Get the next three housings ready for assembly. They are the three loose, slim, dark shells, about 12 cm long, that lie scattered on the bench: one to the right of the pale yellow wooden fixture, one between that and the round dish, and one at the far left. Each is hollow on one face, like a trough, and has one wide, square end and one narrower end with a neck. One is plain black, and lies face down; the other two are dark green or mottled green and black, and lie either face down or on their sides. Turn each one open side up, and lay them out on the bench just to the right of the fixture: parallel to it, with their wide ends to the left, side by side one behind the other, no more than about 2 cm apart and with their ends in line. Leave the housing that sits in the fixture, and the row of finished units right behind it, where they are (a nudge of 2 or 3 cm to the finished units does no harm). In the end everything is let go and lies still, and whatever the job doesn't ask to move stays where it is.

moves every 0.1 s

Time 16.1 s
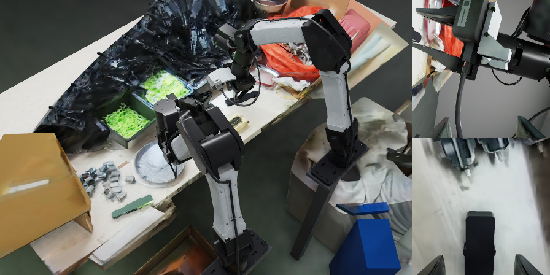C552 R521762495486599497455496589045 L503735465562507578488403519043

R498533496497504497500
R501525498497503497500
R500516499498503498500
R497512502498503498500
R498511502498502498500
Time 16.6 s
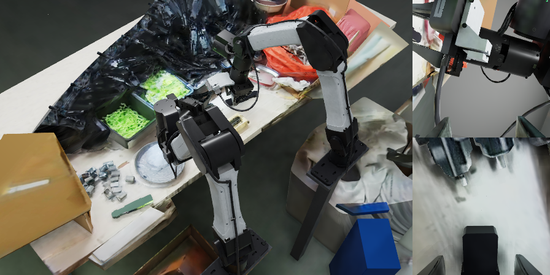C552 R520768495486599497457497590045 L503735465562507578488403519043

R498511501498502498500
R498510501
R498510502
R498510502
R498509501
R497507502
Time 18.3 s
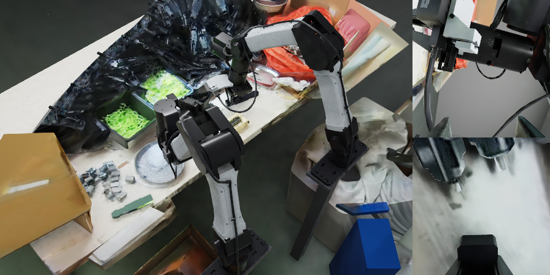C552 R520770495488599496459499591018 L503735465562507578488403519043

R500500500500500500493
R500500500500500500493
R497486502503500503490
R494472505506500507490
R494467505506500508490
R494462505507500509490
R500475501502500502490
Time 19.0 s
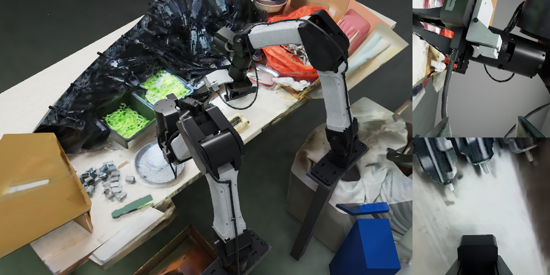C552 R518765496483599500459493591018 L503735465562507578488403519043

R505488496496500495490
R506494496496500495490
R503500498498500497490
R504502498
R503501498
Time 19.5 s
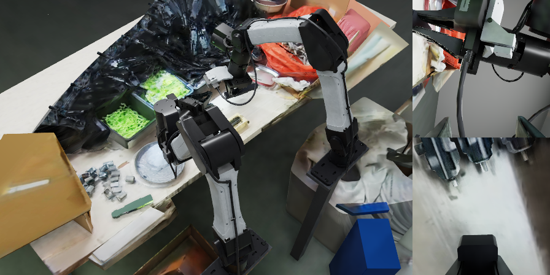C552 R519762496486599498459496591018 L503735465562507578488403519043

R503500498
R503500498
R502500499
hold
hold
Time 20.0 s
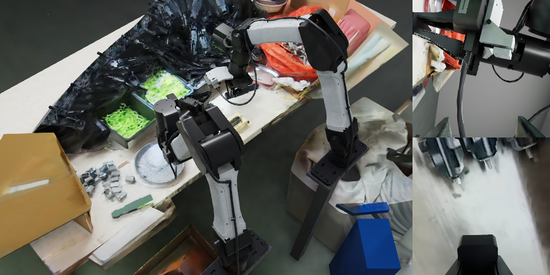C552 R519762495487599497459497591018 L503735465562507578488403519043

hold
R501494500
R500489500
R499480501
R498473501
R496473501501499504490
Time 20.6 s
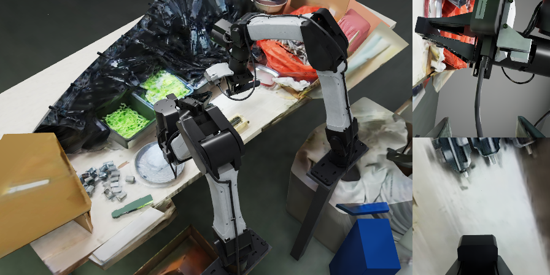C552 R520758495489599495459500591018 L503735465562507578488403519043

R494475501502499507490
R487482496504496516490
R481484492505493526490
R479485482505488534490
R481488474504483536490
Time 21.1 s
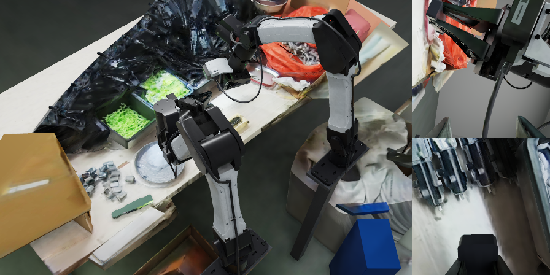C552 R512754496462592505457478588018 L503735465562507578488403519043

R484488468505479536490
R487486464506477536490
R492483462508476535490
R496480460509475535490
R502479458511474533490
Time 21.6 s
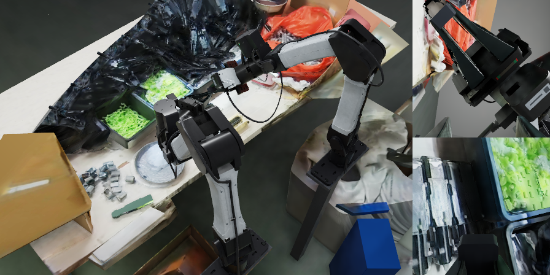C552 R504748487420560503458440568018 L503735465562507578488403519043

R506479456513474532490
R511478454515474530490
R515479452516474529490
R519481452517474526490
R522484452518475524490
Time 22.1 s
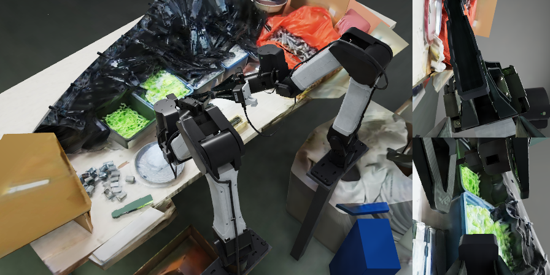C552 R504738474404524489473413541018 L503735465562507578488403519043

R521489458516479519490
R520496464512483513490
R516504474507488506490
R513505481504492503490
R510505487502495501490
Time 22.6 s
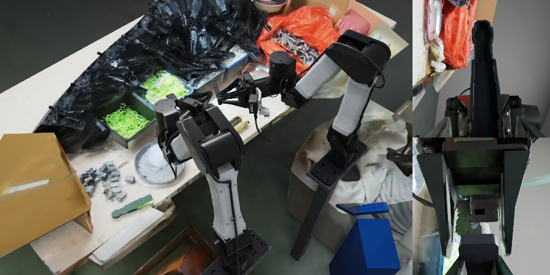C552 R508733464404507473487403520018 L503735465562507578488403519043

R509506491501496500490
R508506493
R507506493
R507505494
R506503495
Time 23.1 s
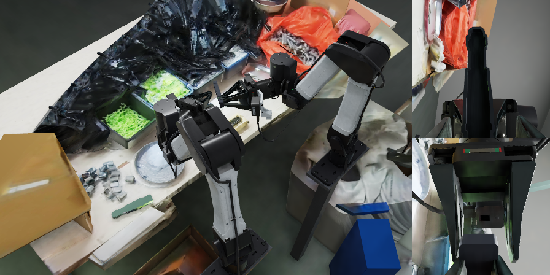C552 R509734462405507471487403520018 L503735465562507578488403519043

R504501498
R502499500
R501498501
hold
hold
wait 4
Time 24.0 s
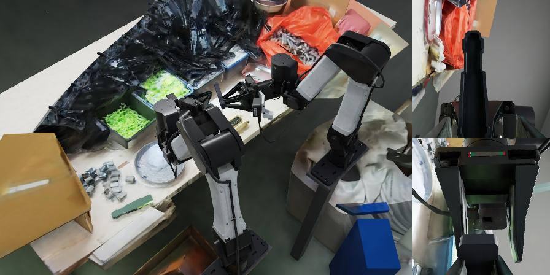C552 R510734461405508470486403520018 L503735465562507578488403519043

hold
hold
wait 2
L507502506
L513503512500500499500
L517504518
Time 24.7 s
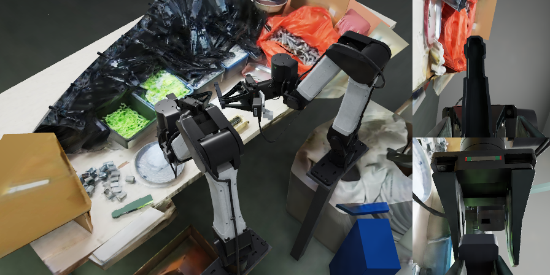C552 R510734461405507470486403519018 L503735466561507579488402518043

L522504521499500497500
L517501518
L512501514498499498500
L505499508
L503499505
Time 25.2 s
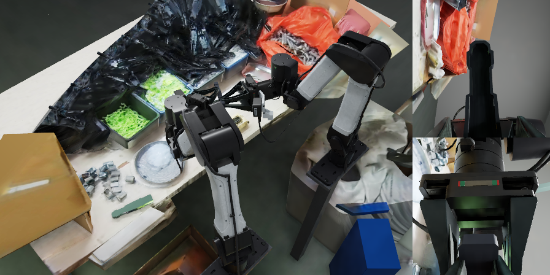C552 R510734461405507470486403519018 L508737471561507579488402518043

L503500503
L504499502
L504499502
L504499502
L504499502
L504499502
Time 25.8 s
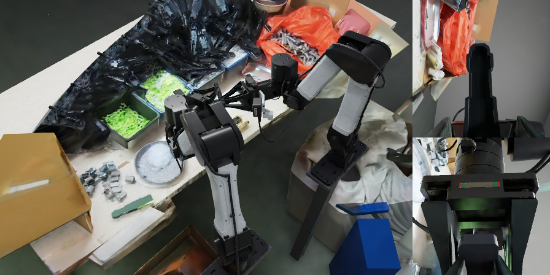C552 R510734461405507470486403519018 L507736471561507579487402518043

L504500501
L503500501
hold
hold
hold
hold
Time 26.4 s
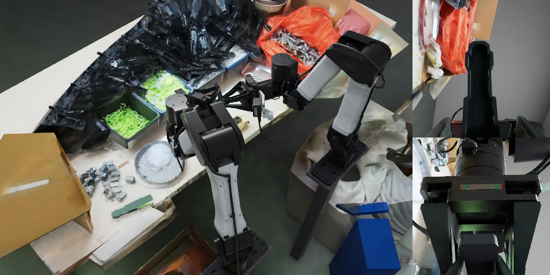C552 R510734461405507470487403519018 L508736472561507579487403519043

L500501500500499499467
L500501500500499499467
L500500500500500500483
L500500499500500500492
L500500499500500500492
L500500499500500500492
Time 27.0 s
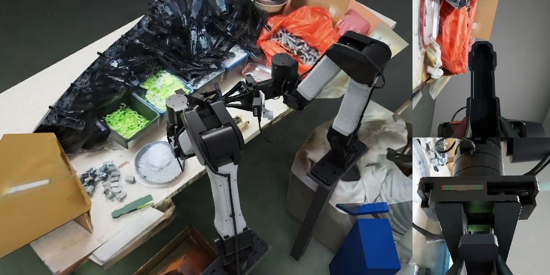C552 R510734461405507470487403519018 L508736472561507579486403519018

R500501500500500500527
R500501500500500500527
R500501500500500500518
hold
hold
hold
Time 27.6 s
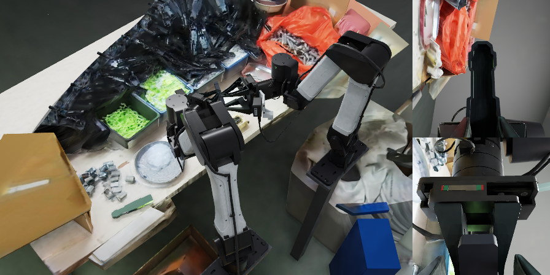C552 R510734461405507470487403519044 L508736472561507579486403519019

R508503501499501499500
R516504502
R524501505
R528496505
R526492504499498500500 L504503502502500506490
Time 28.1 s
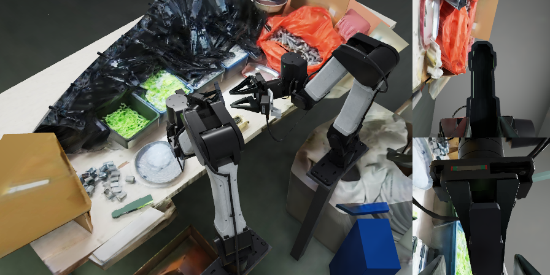C552 R517735465403508475487403522044 L508736472561507579486403519019

R523488502498498500500 L509505504504500511490
R517481502497500500500 L518509507508502521490
R512477503495502500500 L524509511513504530490
R510475505494503499500 L526506514518506539490
R509475507492505498500 L525500517522508544490
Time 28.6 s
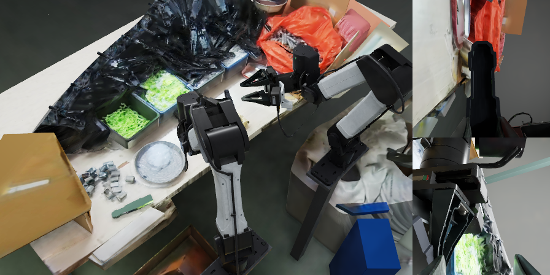C552 R525729467402510480484406531044 L518748473562523575511403520019

R508470510493506499500 L523495520525511547490
R507466512494507500500 L522492521526514547490
R507466514494508499500 L522491521526517547490
R507467515494509499500 L522492521526518546490
R507465516494510499500 L521493521525521544490
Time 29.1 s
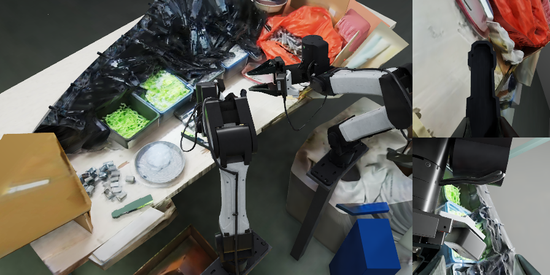C552 R529721471401512489484411543044 L529753477561543567560420497019

R507465516494510499500 L521496520524523543490
R508464516494510499500 L520500520522525541490
R509464516494510499500 L520506519520526540490
R510463515493511498500 L520511518518528538490
R510463515493511498500 L521512517517530537490
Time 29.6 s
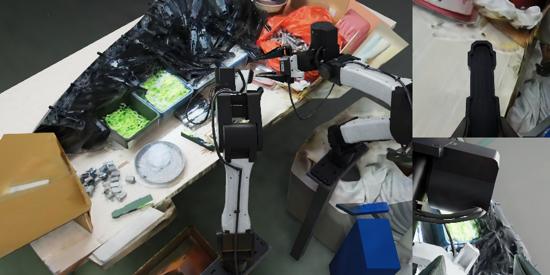C552 R534711475401517500486419557044 L539756482557560556582457462019

R510462515494511499500 L520510517516531535490
R510463515494511499500 L519508517516531532490
R509468513495509499500 L515506516515527527490
R507471511496508499500 L512505514513524522490
R504478507498505500500 L507503510509517515490
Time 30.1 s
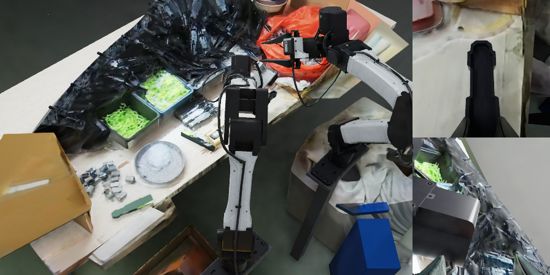C552 R537702480403521510491425566044 L546760486551573545573491432019

R502482505500503500500 L504501509507512509490
R502487503 L502499507505507505490
R501488503 L502499505503504503490
R500489502 L503499504502503501490
R500489502 L503499504
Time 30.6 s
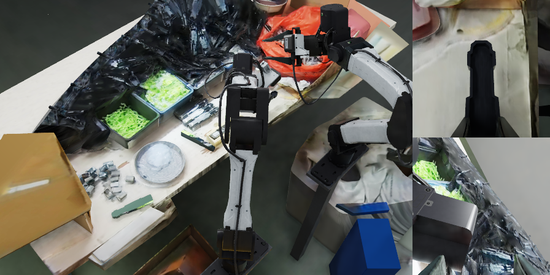C552 R538701481403522512492426567044 L546760487549575545568498427019

R500489501 L503499503
R500491501 L503499502
R500496501 L503499500
L502499500
hold
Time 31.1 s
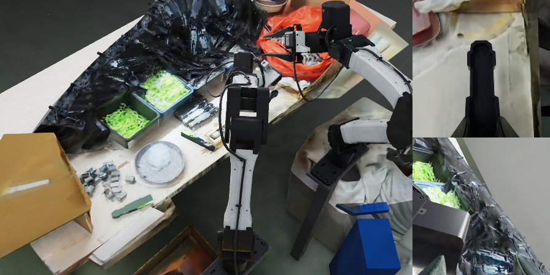C552 R538698481403521513492425565044 L546760488550574545567499426019

hold
hold
hold
hold
hold
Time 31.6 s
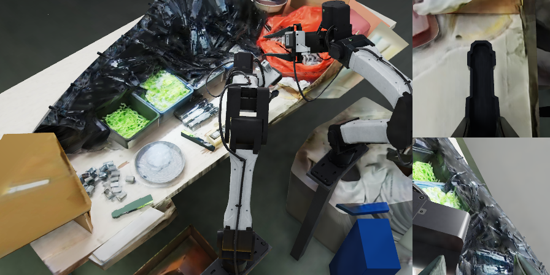C552 R538698481403521513492425565044 L547760487551574544567499426019

hold
L501513495498500500490
L503525491
L503533489
L504541484495500500490
L502535485494499500490
L501524488495499500490
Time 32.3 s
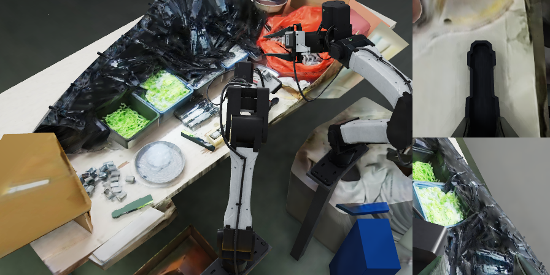C552 R538698481403521513492425565044 L548768487551574544566499425019

L500512493
L500506498499499500490
L500506498
L500505498
L500504498
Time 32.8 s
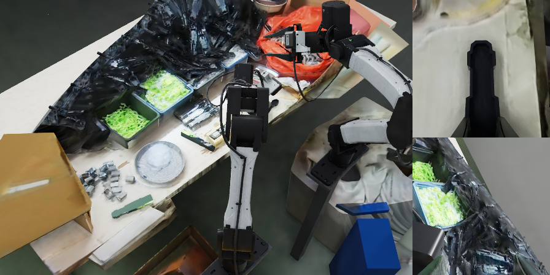C552 R538698481403521513492425565044 L548770486551574544566498425019

L500503498
L500503498
L500503498
L500504497
L500504497
L500505496
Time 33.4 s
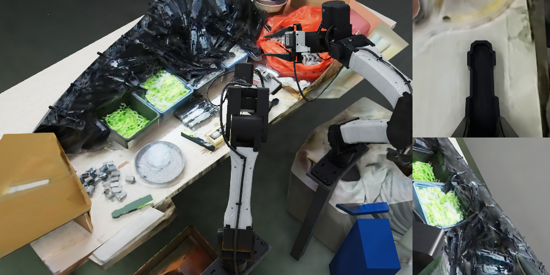C552 R538698481403521513492425565044 L548769487551574544567499425019

L500505496
L499504497
L499503498
L499503498
L499503498500500501522
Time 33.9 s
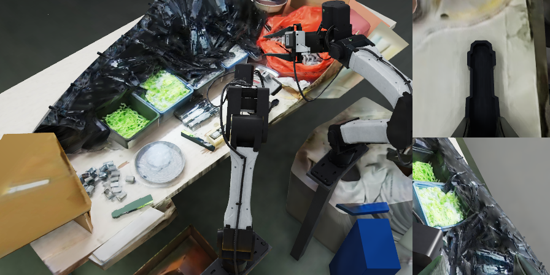C552 R538698481403521513492425565044 L548770486551574544567498425022

L499502498500500501522
L499501499500500500514
L498500500
L498500500
L498500500
L498486503503499501500
L498473505506499500500
L498462507508499500500
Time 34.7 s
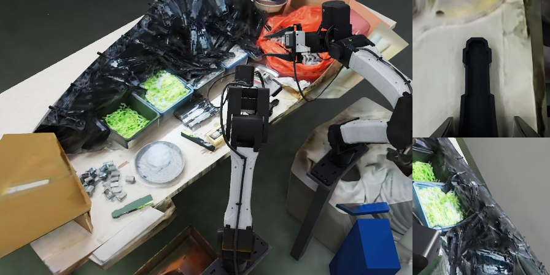C552 R538698481403521513492425565044 L548770486551574544566498425039

L499452509511499499500
L499449508509499499500
L499451505506499499500
L491464497499490498500
L483470493496482498500
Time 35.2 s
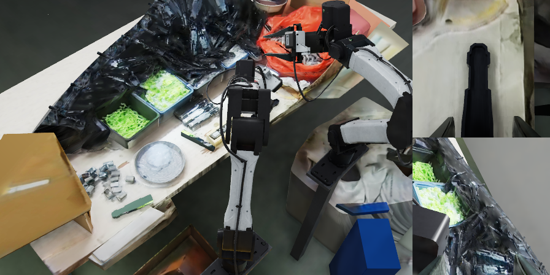C552 R538698481403521513492425565044 L546764484548575546570498429039

L471473485492470498494
L462477478489462498494
L458476478490457498500
L456475481492456498500
L454474483494455499500
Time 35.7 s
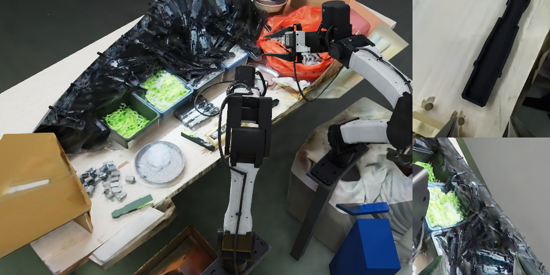C552 R538698481403521513492425565044 L537762473529583547592490462034

L453474483494455499500
R497501500500499501500 L453475482494454500500
R494502501501498501500 L453475483495454500500
R482509502504494502500 L453475482496454500500
R471518503505490503500 L453475481496455501500
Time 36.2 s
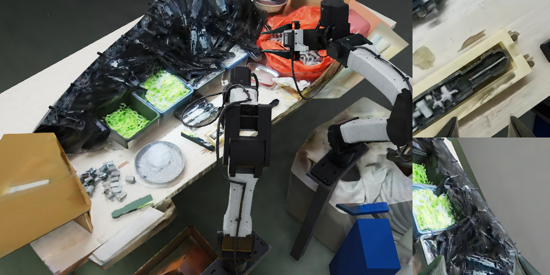C552 R536696482402518512493421561044 L522759462503592540598490516034

R461533500504485503500 L453474482497455501500
R456546498503483502500 L454472485498455502500
R453552493503482502500 L456468491501456502500
R454552488505481502500 L457465495503457503500
R455555482505481503500 L463468498504464503500
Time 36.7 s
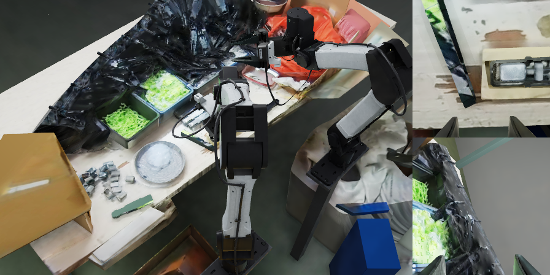C552 R515709484401508489488411544044 L505757448482597517574502568034

R456557479506481503500 L469472501505469503500
R458562473505480503500 L478477505506479502500
R459564469506480503500 L484481508506486502500
R462561466507480504500 L489483509505491502500
R465554466508481506500 L491483510505495502500
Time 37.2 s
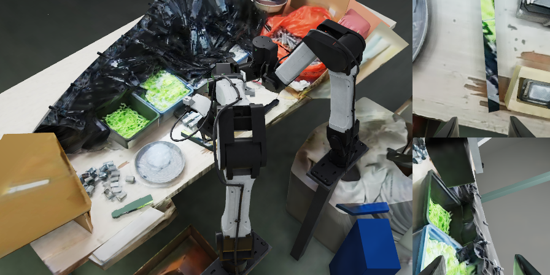C552 R496733475407502463486405529044 L500754446477596513558503582034

R473542470507484506500 L492484511505496501500
R480536473505487505500 L492486511505497501500
R489522481503491503500 L492486511505497501500
R494515487501494501500 L494489508504498501500
R498507492501497501500 L497493504
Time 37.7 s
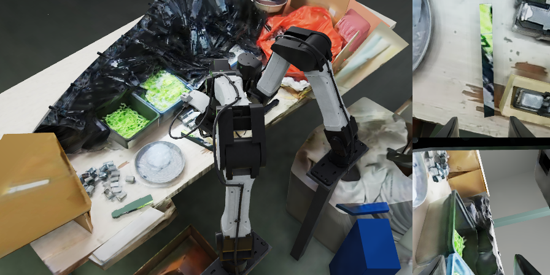C552 R490743468413500450488403521044 L499751448476596515555501583034

R499504493 L498496502
R499504493 L499497501
R499504494 L499498501
R499504494
R499504494
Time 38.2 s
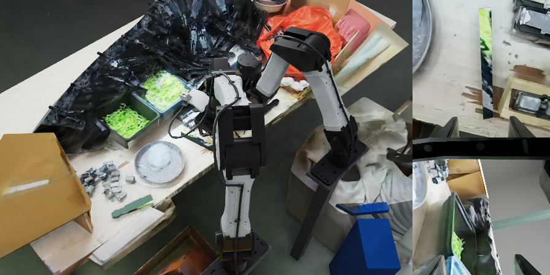C552 R490743467414499449489403520044 L498751448476596515555501583034

R499504495
R500504498
R500503500
R500502500
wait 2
R503501501
R504502502500501499500
R510502507500503498500
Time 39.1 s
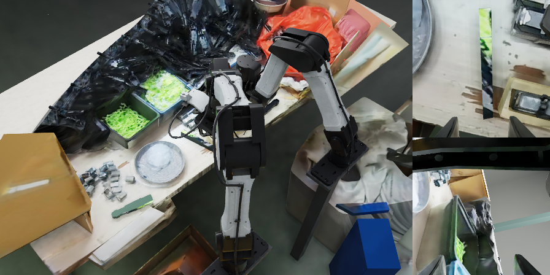C552 R490744466414500448488403520044 L498751448476596515555501583034

R516502512500505497500
R521500516501507497500 L493514503499500500500
R522493519503508499500 L485529506498499500500
R516488515504506502500 L480544510497499500500
R511489511504504502500 L481558508493500500500
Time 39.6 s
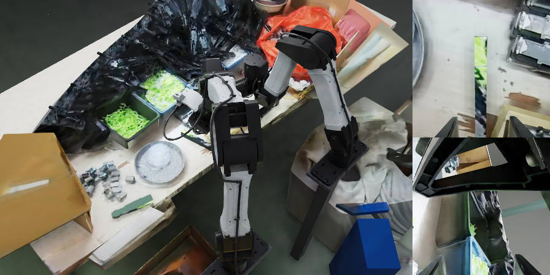C552 R496747471411504454485404522044 L493756454474595519552497586034

R506491506503502502500 L489556501492501499500
R504490505502502502500 L495549494492502499500
R504490504 L500535490493503499500
R504490504 L502528489494503499500
R503490504 L503521492495503499500
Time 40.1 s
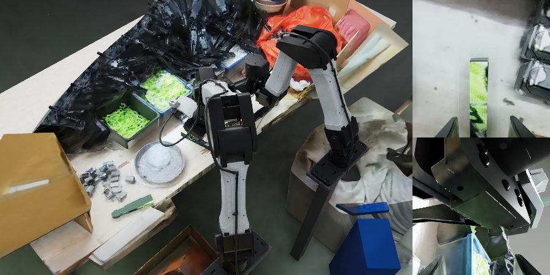C552 R497748471411504455485404522044 L490765456474595518551498586034

R503490504 L503518496496503499500
R502491504 L503517495496503499500
R502494502 L503517495496502499500
R501497501 L503516494496502499500
L503516494496502499500
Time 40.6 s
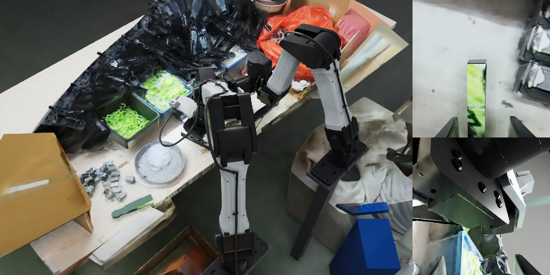C552 R497745472410503456487403520044 L490766457474595518552498586034

L503516494496502499500
L503516494496502499500
L503515493496502499500
L503511493496502499500
L503507495
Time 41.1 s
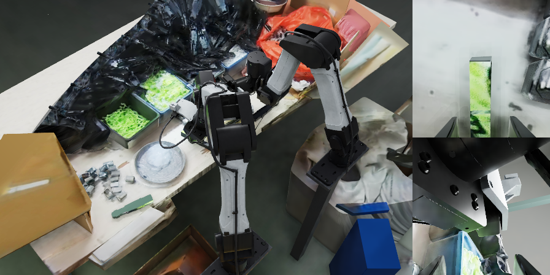C552 R497745472410503456487403521044 L490769456474595516553500585034

L502503498
L502501498
L502501499
L502501499
hold
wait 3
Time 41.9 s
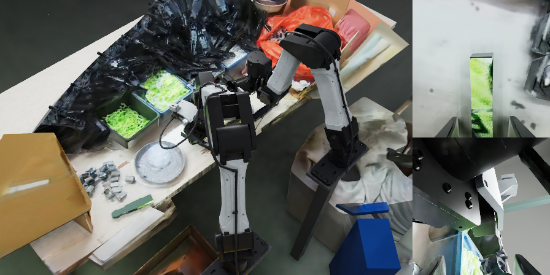C552 R497745472410503456487403521044 L490770455475596515553501585034

L500500500500500500473
L500500500500500500473
L500500500500500500488
hold
hold
hold
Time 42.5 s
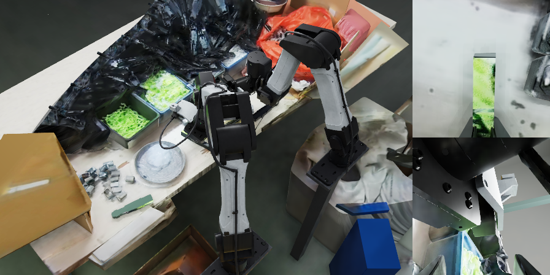C552 R497745472410503456487403521044 L490770455475596515553501585010

L496487502504498501490
L491474504508497502490
L491462506511497502504
L490450508514497503500
L493449508512499502490
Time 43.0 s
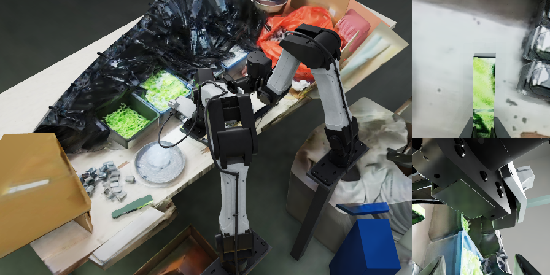C552 R497745472410503456487403521044 L489763456474594520553497585011

L497454505507500501490
L500462507498510498504
L501461514495519495500
L502460523493530492490
L505468523490539489490
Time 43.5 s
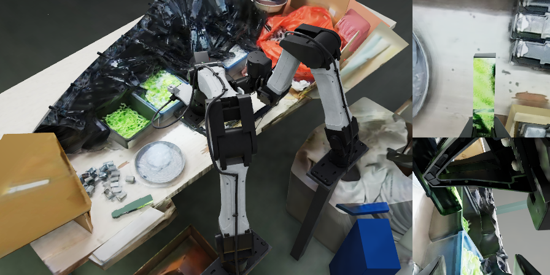C552 R497745472410503456487403521044 L490752454484598510567503574011

L505474523493539489490
L503474523498535490490
L501477519502525493490
L500482516504517495490
L500487511504510497490
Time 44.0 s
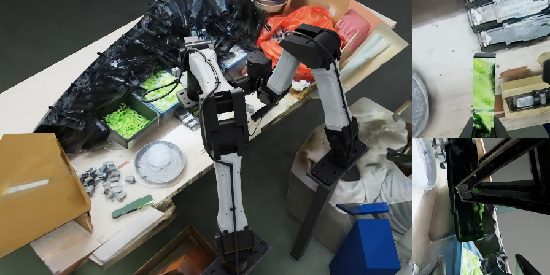C552 R497745472410503456487403521044 L491746459497600505588501548011

L499490509504505498490
L497491508504502499490
L496491508504501500490
L496490507504500500490
L497492505503500500490
